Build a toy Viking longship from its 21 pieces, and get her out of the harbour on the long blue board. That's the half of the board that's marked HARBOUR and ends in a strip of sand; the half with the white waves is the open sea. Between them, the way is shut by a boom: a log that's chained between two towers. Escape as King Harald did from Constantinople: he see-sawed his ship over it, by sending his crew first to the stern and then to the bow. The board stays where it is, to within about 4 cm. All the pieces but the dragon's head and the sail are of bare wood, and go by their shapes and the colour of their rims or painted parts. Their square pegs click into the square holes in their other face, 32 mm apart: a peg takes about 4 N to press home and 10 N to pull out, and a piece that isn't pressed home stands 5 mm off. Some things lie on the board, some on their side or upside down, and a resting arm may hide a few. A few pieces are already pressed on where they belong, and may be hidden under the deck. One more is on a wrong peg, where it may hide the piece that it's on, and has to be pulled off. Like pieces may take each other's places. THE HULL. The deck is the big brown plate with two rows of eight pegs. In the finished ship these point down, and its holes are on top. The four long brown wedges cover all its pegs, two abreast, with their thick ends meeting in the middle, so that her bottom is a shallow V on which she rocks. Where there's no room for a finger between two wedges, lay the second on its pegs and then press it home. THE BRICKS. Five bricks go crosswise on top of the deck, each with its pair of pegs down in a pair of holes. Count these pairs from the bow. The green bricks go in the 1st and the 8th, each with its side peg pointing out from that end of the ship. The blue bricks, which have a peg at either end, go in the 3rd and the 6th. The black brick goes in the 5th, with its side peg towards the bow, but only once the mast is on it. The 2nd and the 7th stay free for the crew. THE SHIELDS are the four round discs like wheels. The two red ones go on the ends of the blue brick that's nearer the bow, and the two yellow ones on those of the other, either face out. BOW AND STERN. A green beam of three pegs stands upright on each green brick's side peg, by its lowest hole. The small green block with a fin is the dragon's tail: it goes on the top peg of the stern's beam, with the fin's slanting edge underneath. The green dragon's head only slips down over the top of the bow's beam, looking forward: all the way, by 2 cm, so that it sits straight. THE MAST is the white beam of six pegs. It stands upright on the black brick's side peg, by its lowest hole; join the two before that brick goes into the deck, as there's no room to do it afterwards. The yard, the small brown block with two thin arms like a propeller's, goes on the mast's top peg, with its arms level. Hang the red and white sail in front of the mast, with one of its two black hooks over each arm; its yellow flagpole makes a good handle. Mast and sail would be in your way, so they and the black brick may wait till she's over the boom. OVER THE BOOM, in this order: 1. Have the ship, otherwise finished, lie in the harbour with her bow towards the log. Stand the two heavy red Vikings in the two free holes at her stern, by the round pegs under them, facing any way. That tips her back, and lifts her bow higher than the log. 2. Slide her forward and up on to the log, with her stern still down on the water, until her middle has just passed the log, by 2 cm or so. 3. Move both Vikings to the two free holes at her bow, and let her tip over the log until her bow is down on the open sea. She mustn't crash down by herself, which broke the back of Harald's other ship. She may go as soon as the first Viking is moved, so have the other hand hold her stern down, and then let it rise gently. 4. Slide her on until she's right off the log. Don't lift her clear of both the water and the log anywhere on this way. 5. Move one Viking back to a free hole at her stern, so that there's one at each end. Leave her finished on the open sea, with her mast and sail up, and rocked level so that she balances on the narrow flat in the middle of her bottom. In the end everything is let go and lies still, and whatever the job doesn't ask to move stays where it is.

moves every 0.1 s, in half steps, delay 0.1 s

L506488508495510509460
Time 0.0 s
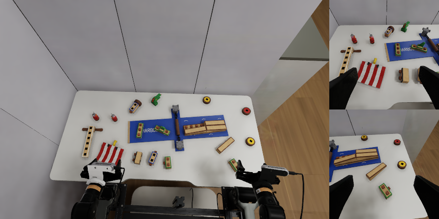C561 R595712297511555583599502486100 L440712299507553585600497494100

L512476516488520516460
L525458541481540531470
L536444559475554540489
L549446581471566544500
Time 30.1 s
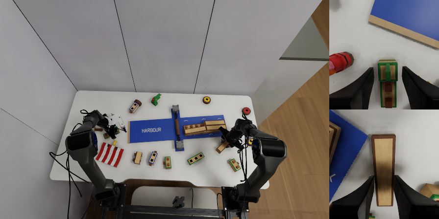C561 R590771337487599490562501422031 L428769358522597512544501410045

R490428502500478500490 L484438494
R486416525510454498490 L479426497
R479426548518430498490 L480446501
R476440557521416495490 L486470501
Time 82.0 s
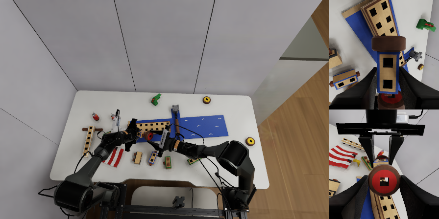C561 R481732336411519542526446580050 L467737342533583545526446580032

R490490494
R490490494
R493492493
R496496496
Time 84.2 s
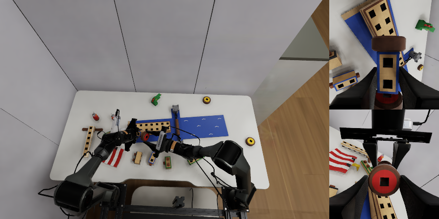C561 R476732336410514541526443578050 L467737342532583546527446580032

R499504504 L503502497
R499504504 L503502497
R499504504 L503500497
R500504503 L503500497
R500504503 L504502496
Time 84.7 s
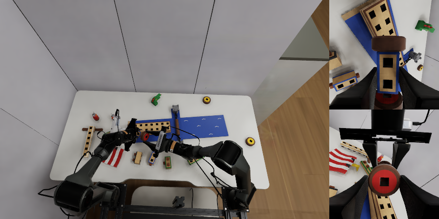C561 R476732336410514541527443578050 L467737342532583546526446580032

L503502497
R504504501 L503500497
R508506500 L504500496
R509506502 L503502497
R510506504 L503500497
R512508505 L503500497
R512508505
R510510504
R512510505
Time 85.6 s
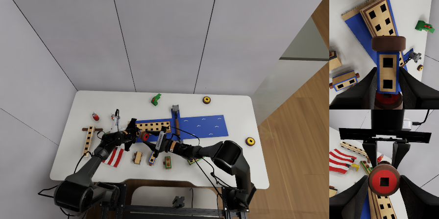C561 R476732336410513541527443578050 L467737342532583546526446580032

R510508504
R507508504
R506506502
R503506503
R503508503
R504506504
R506506505
R506506505
R506508505
R506506505
R506506505
R506506505
R507506504
R510506501
R513504501
R514504499
R518502498
R520502496
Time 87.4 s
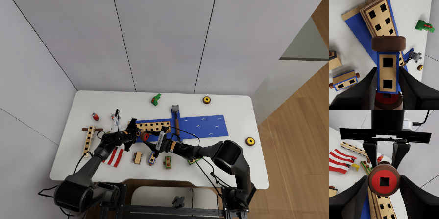C561 R476732335410513541527443578050 L467737342532583546527446580032

R518502498
R514502499 L497500503
R513500501 L496500504
R513500501 L496498504
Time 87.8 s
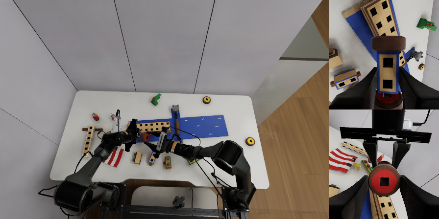C561 R477733335410514541526443578050 L468737342533583545527447580032

R513500501 L497498503
R508498500 L496498504
R506496500 L495498506
R503496500 L495500506
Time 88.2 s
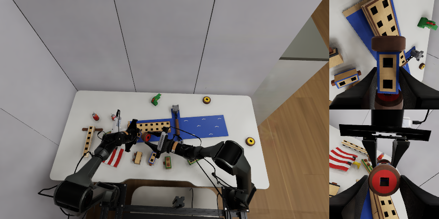C561 R478733335410515541527443578050 L468737341533584544527447580032

L495498506
L495498506
L495498506
L496498504
L497500503
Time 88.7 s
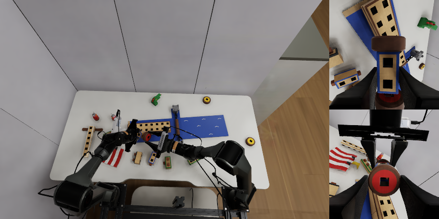C561 R478733335410514542527443578050 L468737341533583544527447580032

hold
hold
hold
hold
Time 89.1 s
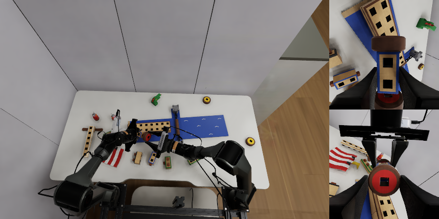C561 R478733335410514542527443578050 L468737342533583545527446580032

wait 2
R499500499503498500490
hold
R496498499506498500490
R496498499
R496498499
R494500500
R490500502
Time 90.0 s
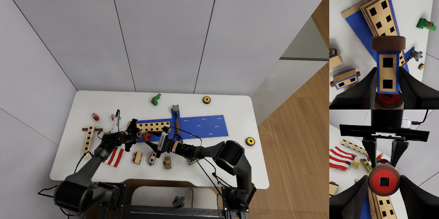C561 R478733335410514542526442577050 L468737342533583545527446580032

R489500503
R485500505
R486504504
R489506501
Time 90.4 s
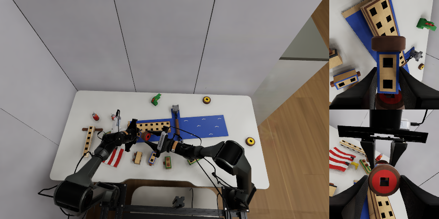C561 R478732336410513542527442577050 L468737342533583545527446580032

R492506500
R493506499
R493504499
R492504500
R493504499
R496504499
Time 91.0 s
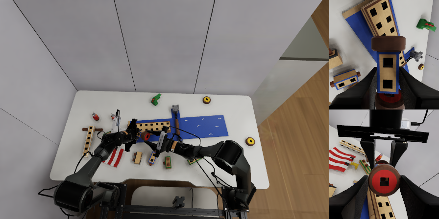C561 R477732336410513542527442577050 L467737342532583545527446580032

R497502497
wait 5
R498504496
R498504493
R498504493
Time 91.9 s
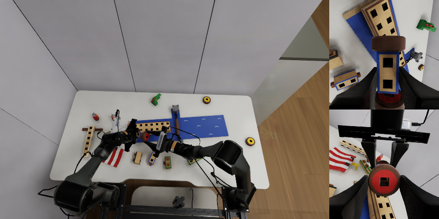C561 R476733336410513541526441577050 L467737342532583545527446580032

R501504496
R504504498
R504504498
R504506498
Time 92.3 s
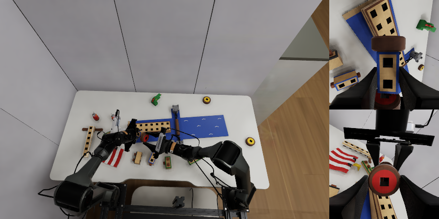C561 R475733334409513540525441577050 L467737342532583545527446580032

R504508498
R506506502
R506506505
R506504508
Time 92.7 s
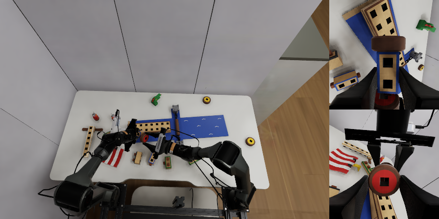C561 R475733334409513540525440576050 L467737342532583545527446580032

R505504510
R505504510
R506504511
R505504510
R505504510
R506504508
R506502508
R503502505
R503502505
R503502505
R502502504
R507502504
R512500505
R513500509
R513500509
R513500509
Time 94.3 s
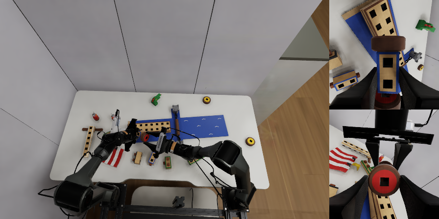C561 R476733335409513540525441576050 L467737342532583546526446580032

R512498508
R512498511
R512498511
R507498507
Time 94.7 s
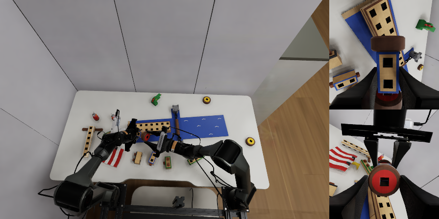C561 R477733336409513540525441576050 L467737342532583546526446580031

R504498501
R498498496
R497498495
R498498496
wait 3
R500496494
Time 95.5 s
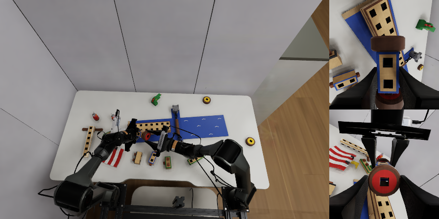C561 R477734337409513540525441577050 L467737342532583546526446580031

R500494492
R498494490
R495492490
R495490488
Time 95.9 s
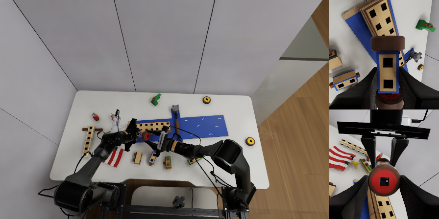C561 R477734337410513541527442577050 L467737342532583546526446580031

R494490486
R494488486
R494488486
R494490489
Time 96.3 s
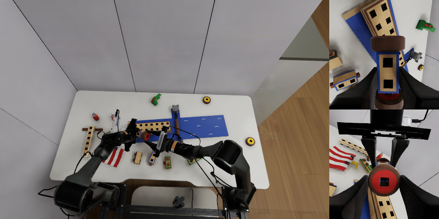C561 R477734336410514542527442577050 L467737342532583545527446580031

R497492492
R497492495
R496494496
R497494495
R497492495
R496494496
R496494496
R497492495
R497494497
R497494497
R497494497
R501494496
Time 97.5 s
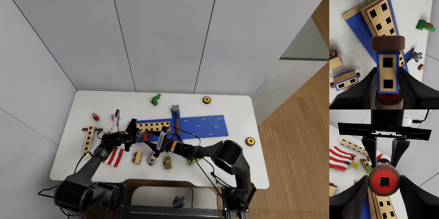C561 R477733336410514542527442577050 L467737342532583545527446580031

R502494494
R505492494
R507492493
R511490491
R512490489
R511490491
R508492494 L496498504
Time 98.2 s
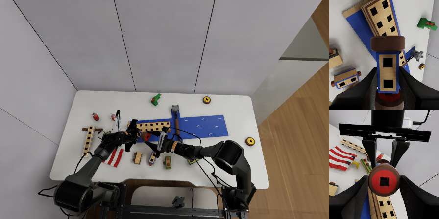C561 R477733335410514541526442577050 L468738341533583544527447580031

R508494494 L495498506
R508494494 L495498506
R505494497 L495498506
R503494497 L495498506
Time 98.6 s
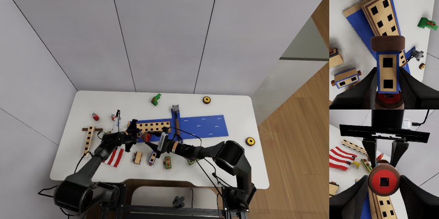C561 R478733335410514541526442577051 L468738341533584544527447580031

L495498506
L496498504
L499498504
L499498504
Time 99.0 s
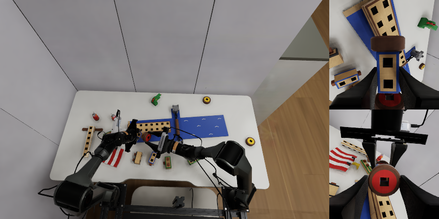C561 R478732335410513541526441577051 L468738341533583544527447580031

hold
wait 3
R500502503
R500504503500498500490
R499506504500496500490
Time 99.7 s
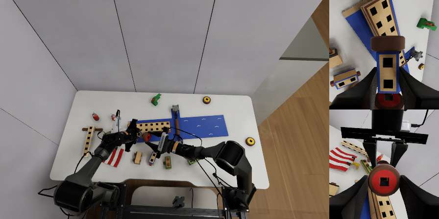C561 R478732335410513541526441577050 L468737341533583545527446580031

R497506503
R495506503499496499490
R493508505
R492508506
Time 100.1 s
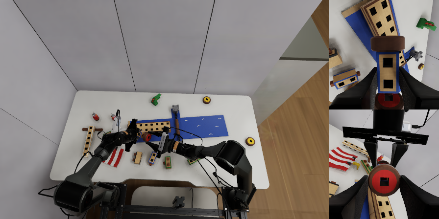C561 R479732335409513539524440576050 L468737342533583545527446580031

R489510509
R486512509
R486512509
R489510506
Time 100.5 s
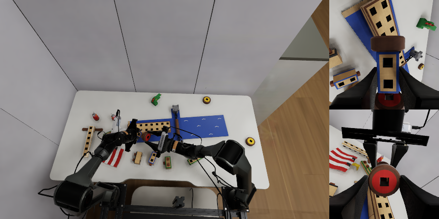C561 R478732335409512539524440576051 L468737342533583545527446580031

R492510506
R493510505
R495512503
R495512503
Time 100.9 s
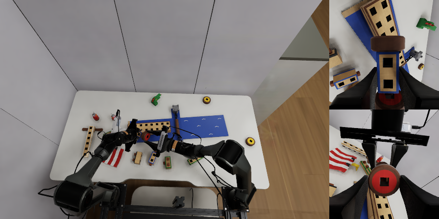C561 R477732336409512539524440576051 L468737342533583545527446580031

R495512503
R495510503
R496506502
R497504500
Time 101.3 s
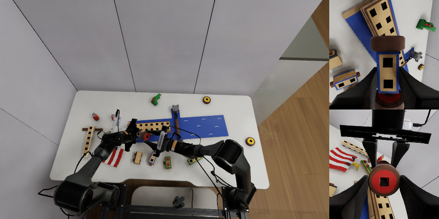C561 R477733336409513539524441577051 L467737342532583545527446580031

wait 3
R497502500
R494504500
R495506503 L504500496
R495508503 L508500491499502499490
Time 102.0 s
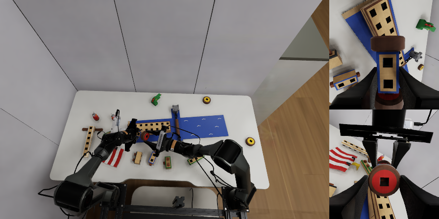C561 R476733336409514539524441577051 L467737342532583545526446580031

R496514504496502499490 L513500488497504497490
R496518507494502498490 L516498485496506496490
R498518506494502498490 L519498482496506496490
R499520504494502498490 L520498480494506495490
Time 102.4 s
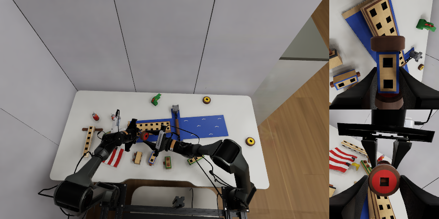C561 R475734337409513539524442578051 L467737342532583545527446580031

R500518503500500494490 L519498482494504495490
R500516503505498491490 L517498483496504496490
R502516504505500491490 L518498486496504496490
R502516504505500491490 L516498485496504496490
R501508501505500494490 L508500491497502497490
R503500500504500498490 L500500500500500500490
R501498499 L497500503
R501496499 L496500502500498500490
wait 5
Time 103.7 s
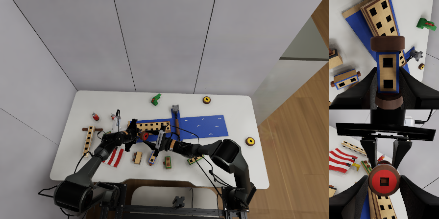C561 R475734337409514539525443578050 L468737342533583545527446580031

hold
hold
hold
hold
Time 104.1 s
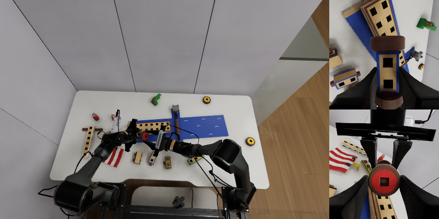C561 R475734337409514539524443578050 L468737342533583545527446580031

R500498500501498501490
R500498500497498503490
R500504503496500502490 L508500494499502499490
R500512506496500499490 L518498486496504496490
R500516508491500498490 L520498480494506495490
R501520511484498497490 L524498479493506493490
R502520510489500501490 L523498480494506495490
R500522508493500505490 L522498482494506495490
R499522504499504501490 L522498482496506496490
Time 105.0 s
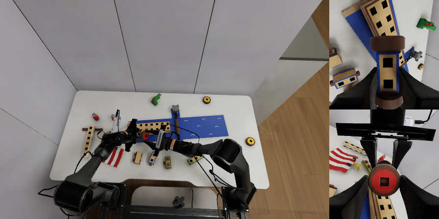C561 R475734337408514537523443579051 L468737342533583545526446580031

R497520503504506496490 L522498482496506496490
R499518504501506490490 L523498480494506495490
R498518506496504486490 L521498479494506495490
R500520506491500489490 L523500477493506493490
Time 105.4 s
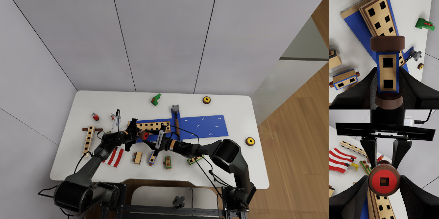C561 R475733337409513539525442578050 L468737342533583546527445579031

R500522506487498496490 L523500477491504495490
R500512503493498502490 L511504488496502499490
R499502499498498506490 L499504499499500501490
R499500499 L496504502
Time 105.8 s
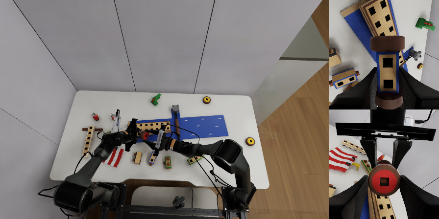C561 R475733337409515538524443578050 L468737342533583545526446580031

R499498499 L494504500500500503490
R498494496499498507490 L490504505502500504490
R500488494499498507490 L486506509503498505490
R498490496499498507490 L488504508
R498490496499498507490 L489504506
R498490496499498507490 L489504506
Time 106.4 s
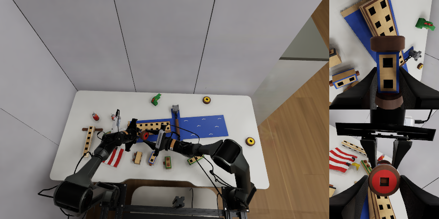C561 R475733337409515538524443578050 L468737342533583545526446580031

R498490496499498507490 L489504506
R498490496499498507490 L489504506
R498490496499498507490 L489504506
R498490496499498507490 L491504508
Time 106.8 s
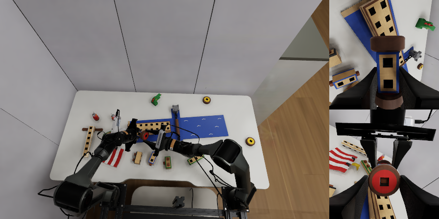C561 R475733337409514538524443578050 L468737342533583545526446580031

R498490496499498507490 L491504508
R498490496499498507490 L491504508
R498490496499498507490 L491504508
R498490496499498507490 L491504508
R498490496 L491504508
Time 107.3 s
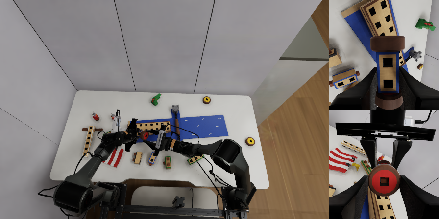C561 R475733337409514538524443578050 L468737342533583545526446580031

R500490497 L491504508
R500490497 L491504508
R500490497 L491504508
R500496497497500503490 L496504502501500501490
R500504500496500502490 L503502497500502500490
R500502500496500502514
R500502500496500502514
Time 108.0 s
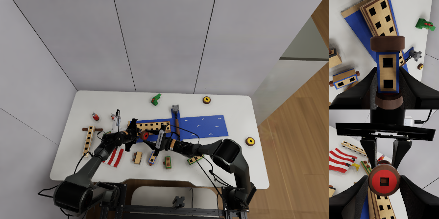C561 R475733337409513538524443578052 L468737342533583545526446580031

R500502500496500502509
R501506501 L503504497
R500510503493502499500 L503504497
R502510504493502499500 L501504496
